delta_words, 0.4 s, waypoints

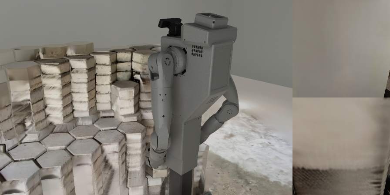R 183 1098 1862, -94 27 21, -23 -96 16, 89. L 63 1109 1758, 3 26 97, 26 93 -26, 77. Camera 1836, 0 34 94, 100 0 0

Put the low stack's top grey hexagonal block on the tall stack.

R left 11 down 3 tipaway 1 tipleft 1 close 3 L left 6 up 4 away 1 tipaway 1 ccw 1 tipright 1 close 40
